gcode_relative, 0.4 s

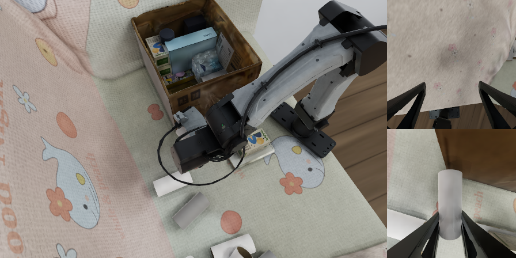R 287 -465 52, -4 -42 -91, -100 3 3, 37. L 272 249 304, 47 -1 -88, -2 -100 0, 98. Camera 474 -280 671, -31 -33 -89, -74 67 1

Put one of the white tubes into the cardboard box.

T1 G91 G1 X1.4 Y-5.5 Z81.7 A3.7 B0.8 C27.0 S36.1
T2 G91 G1 X0.0 Y0.0 Z0.0 A0.0 B0.0 C0.0 S98.2
